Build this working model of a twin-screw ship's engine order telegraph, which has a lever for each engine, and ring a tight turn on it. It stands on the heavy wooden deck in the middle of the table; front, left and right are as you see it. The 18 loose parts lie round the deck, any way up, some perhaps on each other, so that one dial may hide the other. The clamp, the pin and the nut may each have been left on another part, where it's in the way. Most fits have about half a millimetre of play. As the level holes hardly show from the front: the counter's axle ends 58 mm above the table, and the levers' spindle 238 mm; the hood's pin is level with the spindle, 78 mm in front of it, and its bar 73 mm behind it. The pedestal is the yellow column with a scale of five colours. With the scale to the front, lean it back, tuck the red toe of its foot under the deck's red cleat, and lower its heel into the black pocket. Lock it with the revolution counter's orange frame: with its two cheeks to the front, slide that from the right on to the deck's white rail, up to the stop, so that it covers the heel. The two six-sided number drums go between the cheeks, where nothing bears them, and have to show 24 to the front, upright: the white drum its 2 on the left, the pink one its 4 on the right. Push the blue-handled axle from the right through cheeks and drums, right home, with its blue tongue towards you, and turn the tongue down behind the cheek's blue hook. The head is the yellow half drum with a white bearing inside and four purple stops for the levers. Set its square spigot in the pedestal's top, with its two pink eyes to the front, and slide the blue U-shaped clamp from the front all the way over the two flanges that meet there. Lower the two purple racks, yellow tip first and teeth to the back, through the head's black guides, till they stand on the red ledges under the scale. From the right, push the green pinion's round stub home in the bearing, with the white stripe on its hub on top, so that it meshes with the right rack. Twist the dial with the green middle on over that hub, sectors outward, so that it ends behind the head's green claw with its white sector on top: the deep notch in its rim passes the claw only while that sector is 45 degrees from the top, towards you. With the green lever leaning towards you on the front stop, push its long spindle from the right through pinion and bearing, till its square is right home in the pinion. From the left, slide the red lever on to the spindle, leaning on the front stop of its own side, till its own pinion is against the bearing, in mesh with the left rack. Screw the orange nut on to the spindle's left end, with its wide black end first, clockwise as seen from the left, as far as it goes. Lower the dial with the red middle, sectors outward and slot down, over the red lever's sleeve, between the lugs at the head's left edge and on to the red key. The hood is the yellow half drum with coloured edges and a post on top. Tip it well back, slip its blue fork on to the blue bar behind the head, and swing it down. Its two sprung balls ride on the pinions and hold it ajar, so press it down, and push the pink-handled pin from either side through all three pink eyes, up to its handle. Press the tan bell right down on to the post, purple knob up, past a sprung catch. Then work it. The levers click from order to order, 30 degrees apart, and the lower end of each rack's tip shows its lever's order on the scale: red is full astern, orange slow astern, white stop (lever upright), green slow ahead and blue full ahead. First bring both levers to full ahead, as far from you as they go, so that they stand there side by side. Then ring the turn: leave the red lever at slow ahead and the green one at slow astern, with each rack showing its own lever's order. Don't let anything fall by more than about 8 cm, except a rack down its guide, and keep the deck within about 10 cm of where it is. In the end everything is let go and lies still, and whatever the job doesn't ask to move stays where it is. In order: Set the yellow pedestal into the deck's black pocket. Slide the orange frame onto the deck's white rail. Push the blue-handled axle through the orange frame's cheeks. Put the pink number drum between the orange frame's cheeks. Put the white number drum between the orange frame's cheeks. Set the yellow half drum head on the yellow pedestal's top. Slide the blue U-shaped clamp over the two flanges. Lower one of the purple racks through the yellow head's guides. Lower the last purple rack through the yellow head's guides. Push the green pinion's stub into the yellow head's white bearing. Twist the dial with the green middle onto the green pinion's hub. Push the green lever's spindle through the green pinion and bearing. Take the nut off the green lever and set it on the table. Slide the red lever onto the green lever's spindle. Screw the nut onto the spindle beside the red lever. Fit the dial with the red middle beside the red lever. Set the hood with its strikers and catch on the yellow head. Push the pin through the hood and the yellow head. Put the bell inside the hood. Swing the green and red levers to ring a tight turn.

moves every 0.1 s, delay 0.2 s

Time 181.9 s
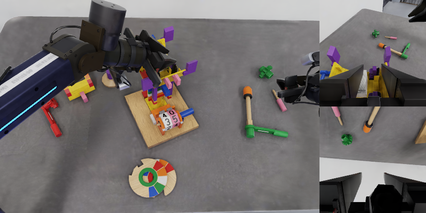C560 R581623346479564574403498474041 L508610351579549538544499410031

R510518531502490501500 L488495493
R511520530502491501500 L488495493
R511521528502491501500 L493497495
R512523526503491501500 L497499497
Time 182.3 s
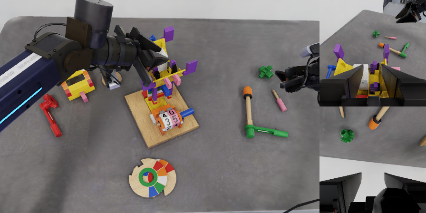C560 R586630358471563572407498464041 L504606349579548538544499410031

R512525525503491501500 L500502498
R513527523503492501500 L490500499503501504500
R513528521503492502500 L479499499508500507500
R513529520503492502500 L472498498511500508500
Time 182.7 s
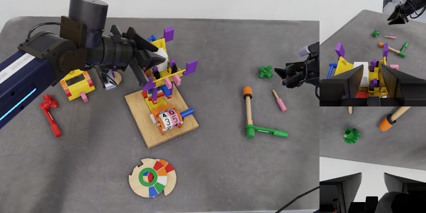C560 R592639368464561570410498456041 L502606348578549538544500410031

R513531517503492502500 L472498498512499509500
R512533515503492502500 L473499499512499510500
R512533514503492502500 L473500498511499510500
R512535512504493503500 L472500497511500510500
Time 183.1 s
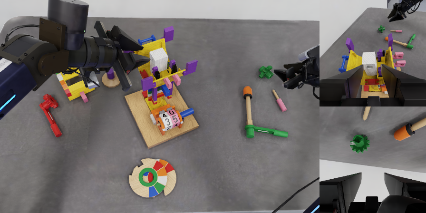C560 R598650375457558569414499448041 L492604347574550545543515411031

R512536509504493503500 L473501496511500510500
R512537508504493503500 L473501496511500511500
R506523504503495502500 L469501495512500513500
R500510500501497502500 L464501493514499515500
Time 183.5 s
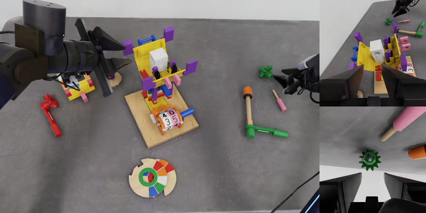C560 R603663380451554569419500442041 L482604345569551551541531414031

R497501500 L462503490514500517500
R497503499 L462503489514500518500
R497504498 L463505488513500519500
R497505498 L464506488513500519500
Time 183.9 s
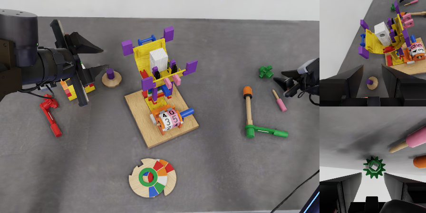C560 R605666381449552569420501440041 L469604342560553560534551421031

R497505498 L464507487512500519500
R498503499 L465507486511500520500
L466508484510501521500
L466509484510501521500
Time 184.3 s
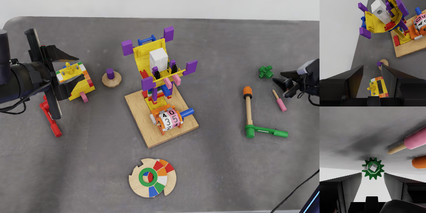C560 R604667381448552568421500439041 L456606337548555568521569430031

L467511483509501521500
L469510483508501522500
L470511482507501522500
L470512481507501522500
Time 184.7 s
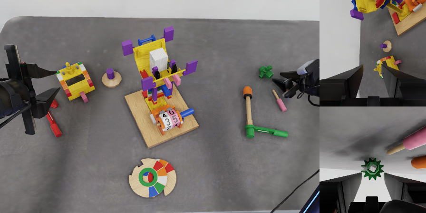C560 R604667380448552568421499439041 L444609330535557574502579439031

L471513481506501523500
L472513482505501523500
L481508489503500515500
L484508489502500514500
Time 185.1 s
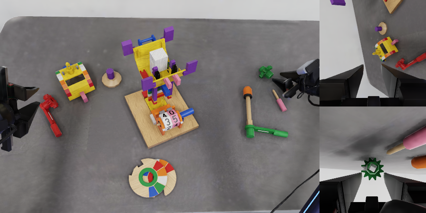C560 R604667380448552568421499439041 L435613324523558578484582445031

L484508488502501514500
L483508488502500515500
L489505493502500510500
L491504494501500509500
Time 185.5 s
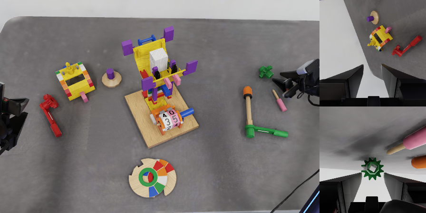C560 R604667380448552568421499439041 L428617318513559580467579447031

L491503494501500508500
L490503493501500508500
L491504494501500508500
L493503495501500507500
